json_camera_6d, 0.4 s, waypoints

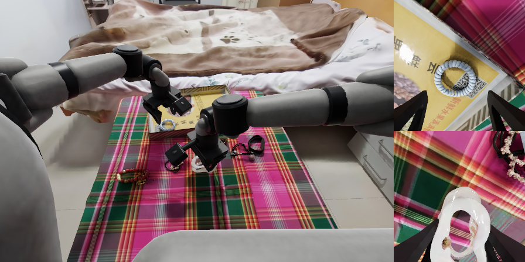R 26 91 560, 0 72 70, -51 -60 62, 45. L -105 -49 656, 1 70 72, -67 54 -51, 64. Base. Camera 489, 0 -70 -71
{"right": {"position": [0.026, 0.091, 0.560], "rotation": [-0.863, 0.353, -0.362, -0.506, -0.602, 0.618], "gripper": 0.045}, "left": {"position": [-0.105, -0.049, 0.656], "rotation": [0.739, 0.475, -0.478, -0.674, 0.536, -0.509], "gripper": 0.064}, "base": [0.000, 0.000, 0.000]}

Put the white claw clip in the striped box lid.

{"right": {"position": [0.080, -0.002, 0.586], "rotation": [-0.870, 0.347, -0.350, -0.493, -0.603, 0.628], "gripper": 0.000}, "left": {"position": [-0.164, 0.001, 0.601], "rotation": [0.920, 0.277, -0.276, -0.391, 0.651, -0.651], "gripper": 0.060}, "base": [0.000, 0.000, -0.001]}
